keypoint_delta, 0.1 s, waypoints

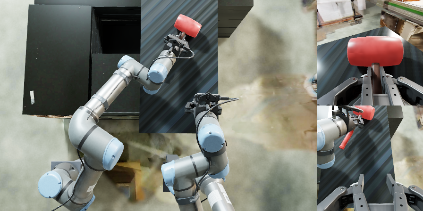R 171 1094 97, 3 89 46, 100 -2 -3, 47. L 115 1309 440, 40 55 73, 88 -1 -48, 19. Camera 1653, 0 100 7, 100 0 0

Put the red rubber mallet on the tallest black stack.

R501500500493500500502500500 L499502497484499509517499491
